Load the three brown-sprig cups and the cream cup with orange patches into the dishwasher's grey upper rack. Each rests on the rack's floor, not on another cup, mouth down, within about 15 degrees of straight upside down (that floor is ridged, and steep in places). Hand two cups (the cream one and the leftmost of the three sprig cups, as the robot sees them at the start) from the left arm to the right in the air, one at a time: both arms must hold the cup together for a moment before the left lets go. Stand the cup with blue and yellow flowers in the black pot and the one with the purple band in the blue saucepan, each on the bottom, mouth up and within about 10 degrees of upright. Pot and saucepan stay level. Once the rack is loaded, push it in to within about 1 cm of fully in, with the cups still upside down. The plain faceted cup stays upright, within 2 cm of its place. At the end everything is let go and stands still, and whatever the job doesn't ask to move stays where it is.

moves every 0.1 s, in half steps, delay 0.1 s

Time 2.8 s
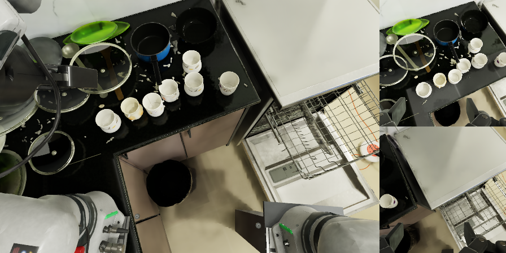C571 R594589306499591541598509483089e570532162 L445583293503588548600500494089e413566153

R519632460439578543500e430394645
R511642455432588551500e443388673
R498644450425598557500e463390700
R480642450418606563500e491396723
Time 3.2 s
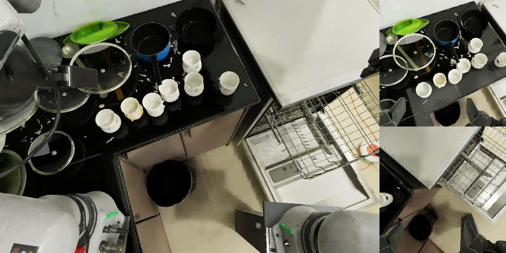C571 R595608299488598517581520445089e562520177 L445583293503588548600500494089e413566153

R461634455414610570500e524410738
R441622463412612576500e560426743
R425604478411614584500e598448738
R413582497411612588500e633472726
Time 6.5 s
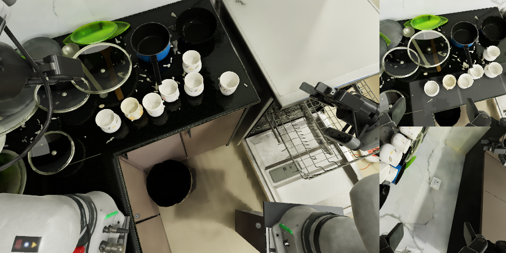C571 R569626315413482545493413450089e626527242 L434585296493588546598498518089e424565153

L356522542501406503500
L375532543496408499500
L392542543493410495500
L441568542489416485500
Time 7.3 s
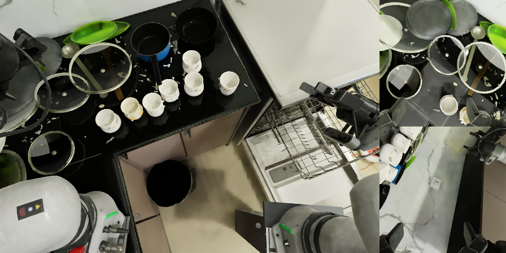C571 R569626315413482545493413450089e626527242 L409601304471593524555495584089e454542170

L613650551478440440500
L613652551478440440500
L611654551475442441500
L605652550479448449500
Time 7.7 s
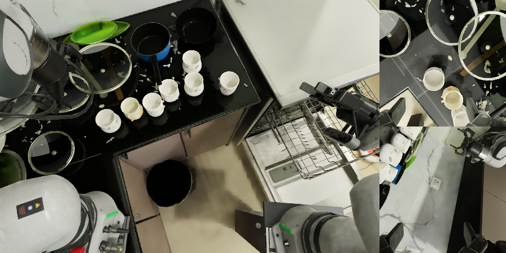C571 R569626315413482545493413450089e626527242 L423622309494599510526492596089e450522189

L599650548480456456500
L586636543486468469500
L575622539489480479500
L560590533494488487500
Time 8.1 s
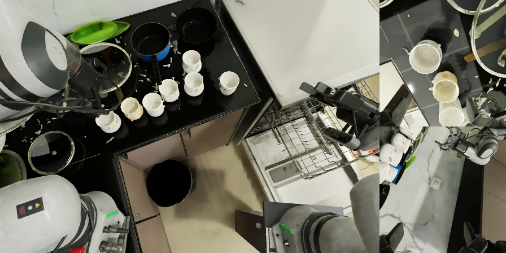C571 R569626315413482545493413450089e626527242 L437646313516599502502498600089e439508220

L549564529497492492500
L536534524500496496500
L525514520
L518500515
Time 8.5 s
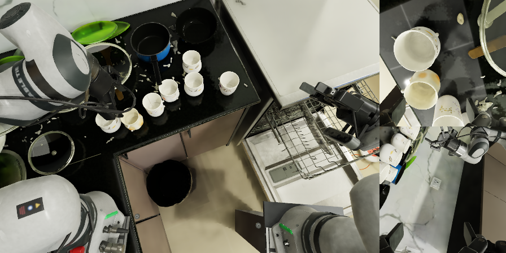C571 R569626315413482545493413450089e626527242 L442657315520598499499502600089e433506237

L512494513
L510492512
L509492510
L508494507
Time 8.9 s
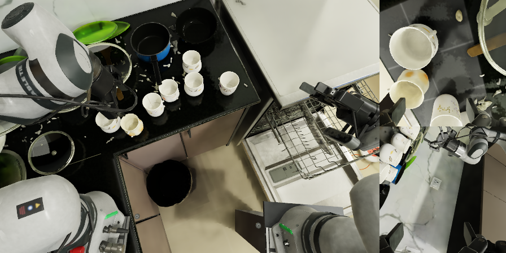C571 R569626315412482545493414450089e626527242 L443657316521598499499501600089e432506239

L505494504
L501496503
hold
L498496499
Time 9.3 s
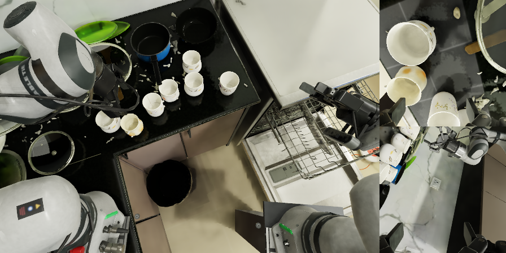C571 R569626315412482545493414450089e626527242 L444657317521598500498500600089e432506239

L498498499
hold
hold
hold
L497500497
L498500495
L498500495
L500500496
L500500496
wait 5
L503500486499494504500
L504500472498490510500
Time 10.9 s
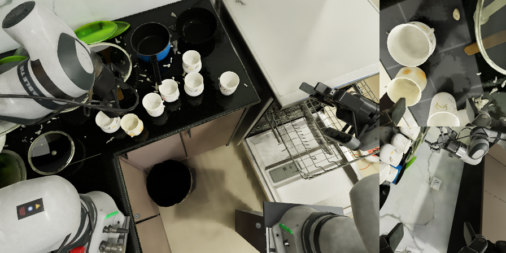C571 R569626315412482545493414450089e626527242 L444657317520598501498500600089e433506238

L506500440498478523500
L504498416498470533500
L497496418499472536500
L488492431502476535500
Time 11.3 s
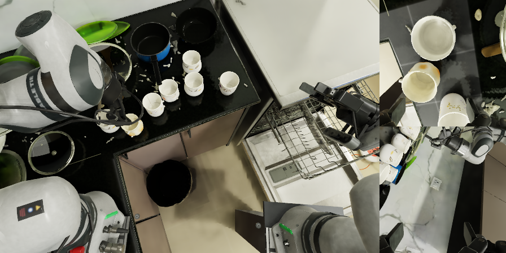C571 R569626315412482545493414450089e626527242 L447658309513599499487503599089e437506231

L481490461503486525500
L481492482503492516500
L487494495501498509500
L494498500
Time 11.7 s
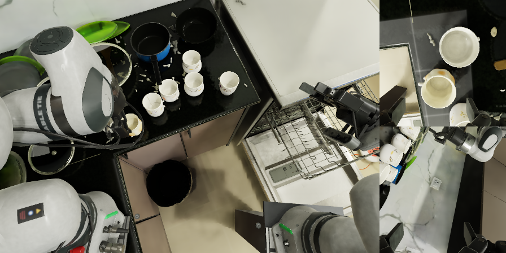C571 R569626315412482545493414450089e626527242 L446657302502600500478500598089e442508219

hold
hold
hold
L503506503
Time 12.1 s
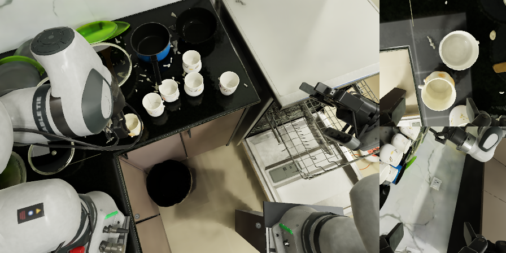C571 R569626315412482545493414450089e626527242 L445657302500600501478499598089e443509218

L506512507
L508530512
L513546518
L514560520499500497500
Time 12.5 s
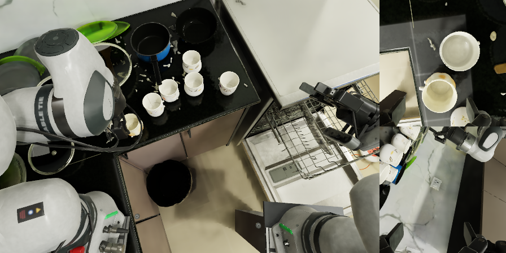C571 R569626315412482545493414450089e626527242 L444658302498600500479499598089e443508221

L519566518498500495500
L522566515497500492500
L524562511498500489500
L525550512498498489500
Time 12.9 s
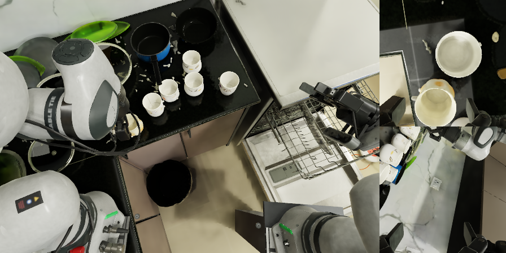C571 R569626315412482545493414450089e626527242 L443666302494600500480499598089e440507235

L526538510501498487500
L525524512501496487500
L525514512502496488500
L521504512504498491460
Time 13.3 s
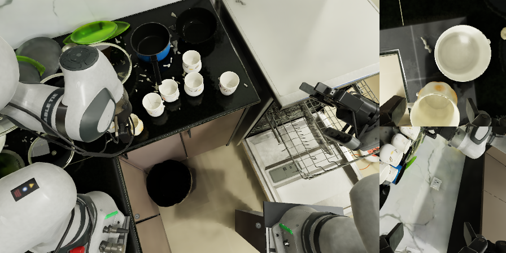C571 R569626315412482545493414450089e626527242 L444671302496600498480501598089e433507247

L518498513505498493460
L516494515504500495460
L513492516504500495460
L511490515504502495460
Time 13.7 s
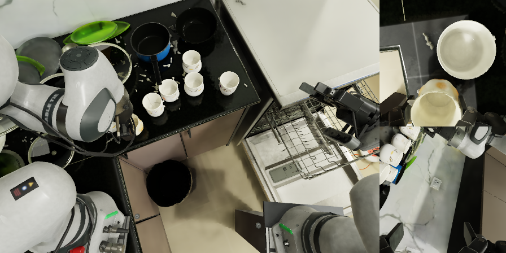C571 R569626315412482545493414450089e626527242 L445671302498600498478502598064e432507248

L508490512503502497460
L507488511503504497460
L502488511503504499460
L498482510
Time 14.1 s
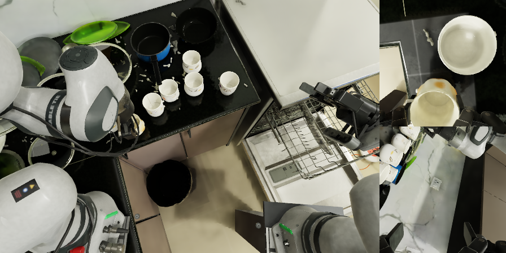C571 R569626315412482545493414450089e626527242 L447671302499600498478502597061e433507247

L496476509
L496448509
L497422507
L504386512507506498490
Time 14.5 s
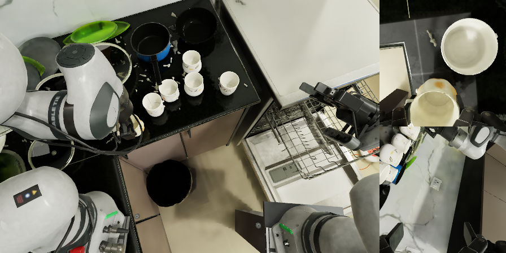C571 R569626315412482545493414450089e626527242 L446669301500600496477504597061e437507240

L513358518510506495490e570540257
L544356525512508481490e545542286
L572362529512510468490
L618392534513514449490
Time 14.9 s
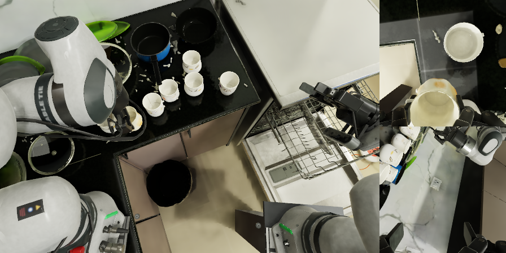C571 R569626315412482545493414450089e626527242 L448655301502600495477505597061e444509218

L654420535510516433490
L678444537506518421490
L688458539503518418490
L693466543502518415490
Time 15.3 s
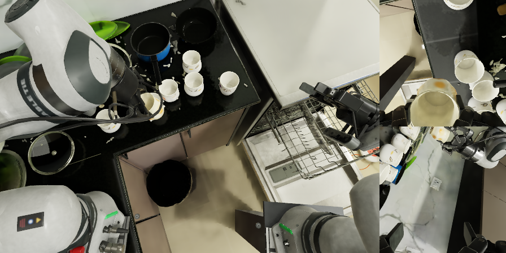C571 R569626315412482545493414450089e626527242 L471640305532595500485505599061e440511208

L696470548500516415490
L693472554500516415490
L691474559500514415490
L687476564502512415490
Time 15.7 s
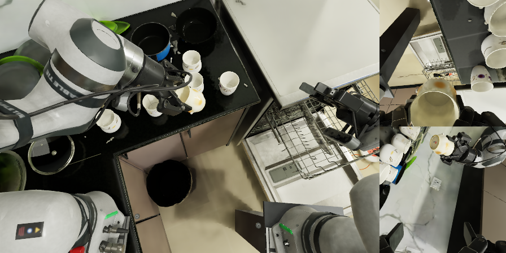C571 R569626315412482545493414450089e626526242 L499633308567574496497508600061e435507224

L687478566502512415490
L685482570502510415490
L684484574502508415490
L671492573502506422490
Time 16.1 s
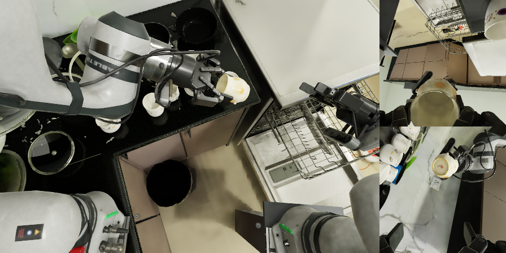C571 R569626315412482545493414450089e626526242 L527625311591541488510508599061e433509250

L657500572502504428490
L621510565502500443490
L591516560501496458490
L552522550501492475490
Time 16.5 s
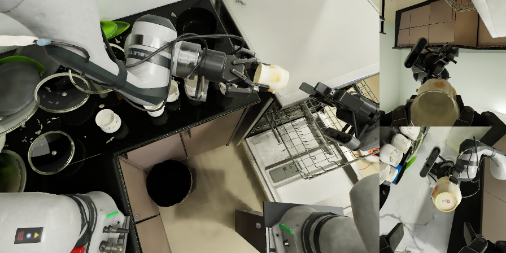C571 R569626315412482545493414450089e626526242 L549621316598509481519504598061e433519276

L527520542503490486490
L509518533505490493490
L502516529503490497490
L499516525503490497490
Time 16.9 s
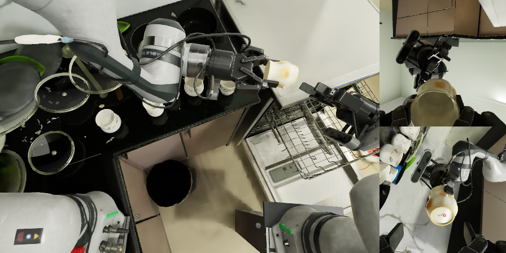C571 R569626315412482545493414450089e626526242 L554622319598501480520503598061e434526285

L498518523503490499490
L497520518503492499490
L496518516
L496516511
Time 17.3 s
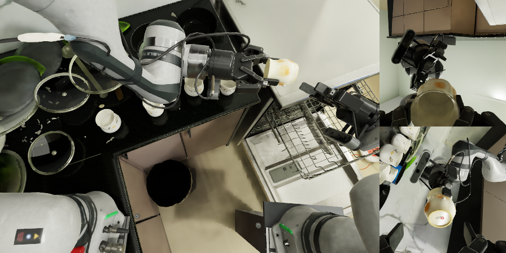C571 R569626315412482545493414450089e626526242 L554622321599500484516502599061e434527286

L497510507
L501504503
hold
hold
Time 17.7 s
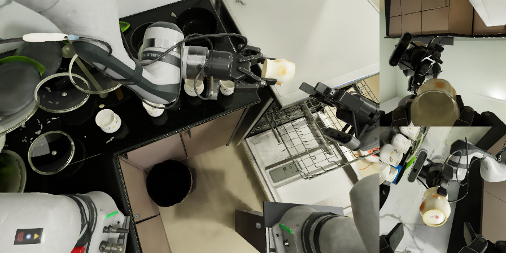C571 R569626315412482545493414450089e626526242 L554624322599499485515501599061e433528287

hold
hold
hold
hold
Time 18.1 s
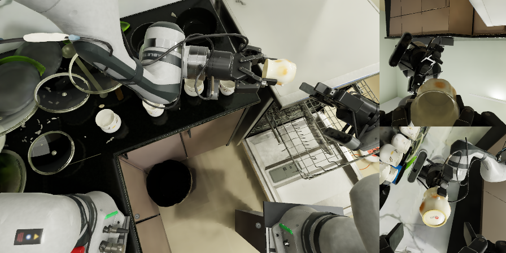C571 R569626315412482545493414450089e626526242 L554624322599500485515501599061e434528287

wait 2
R490500505
R481500510
R457500522498502499500
R437500536
R426498543
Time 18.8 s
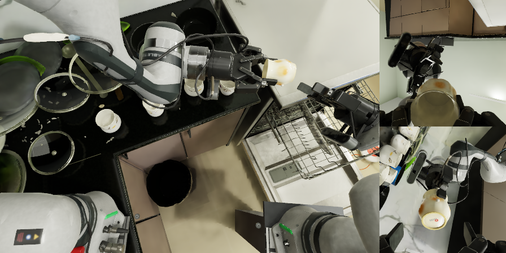C571 R566626315412482545493413451089e625526243 L554624322599500485515501599061e434528287

R424496542
R435494537
R446492535
R461492530
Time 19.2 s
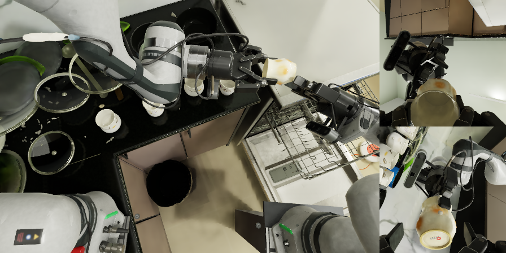C571 R556626320412482544493413451089e623526247 L554624322599500485515501599061e434527287

R471494525
R484496520
R492496516
R497498514499504497460
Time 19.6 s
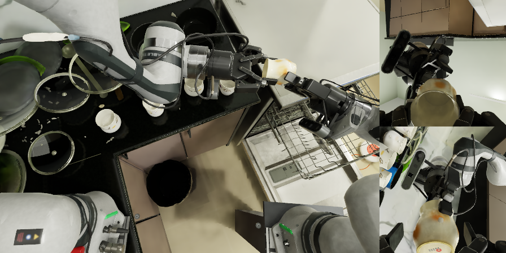C571 R552625322412482544493413451089e622526249 L554624322599500485515501599061e434527286

R499498513499504497460
R499496513500504500460
R500496511500504500460
R500496511500504500460 L502494494
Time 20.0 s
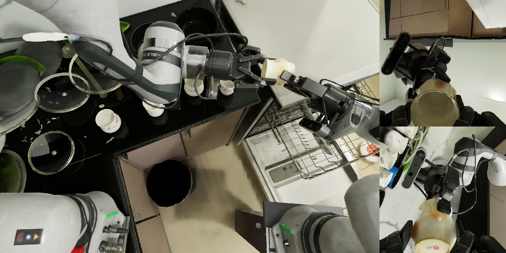C571 R552625322412483544492413451067e621525249 L554625322599501485515502599061e434527286

R503496510500504500460 L502494494
R503498510500504500460 L502494494
R501498509 L502494494
R503498510 L502494494
R503498510 L502496494
R503498510 L502496494501502498528
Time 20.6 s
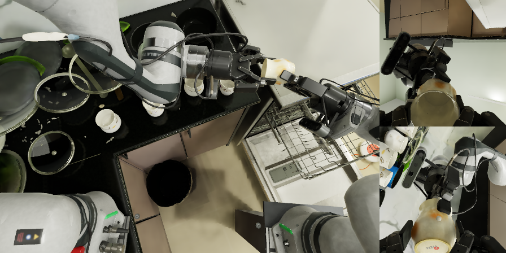C571 R552625322412483545492413451067e621525249 L553624323599501485515502599061e434527286

R501498509 L502496494501502498528
R503498510 L502494494501502498528
R502496505 L499500497500502500521
R517498500 L479504505500500500512
